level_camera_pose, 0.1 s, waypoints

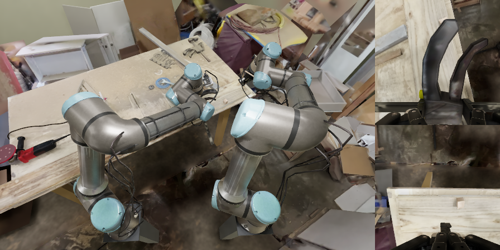R 304 831 821, -17 94 30, -87 0 -49, 0. L 42 876 749, 9 95 30, 30 26 -92, 56. Camera 1034, -1 84 55, 100 2 0
R576708455483594530413500451000 L511719437509595530530526408056

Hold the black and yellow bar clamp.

R576708455483594529413500451000 L526724430524582552506552415017
